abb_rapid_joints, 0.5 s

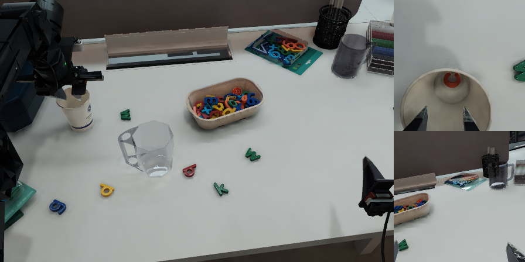R joints -1 0 2 -3 -2 10, 242 -304 164, 100 0 -7, -1 -98 -19, 88. L joints -6 142 141 -68 0 0, 555 247 94, 33 -4 -94, -10 -100 0, 27. Camera -52 50 622, 66 -9 -74, -13 -99 0
T_ROB_R: MoveAbsJ [-1.4,0.2,1.5,-3.5,-1.5,10.4], vmax, fine, tool0;
T_ROB_R: g_MoveTo 87.8;
T_ROB_L: MoveAbsJ [-5.9,141.6,140.6,-67.8,-0.2,0.5], vmax, fine, tool0;
T_ROB_L: g_MoveTo 26.5;

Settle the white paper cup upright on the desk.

T_ROB_L: MoveAbsJ [-6.0,125.1,123.5,-58.1,-0.5,0.5], vmax, fine, tool0;
T_ROB_L: g_MoveTo 24.5;
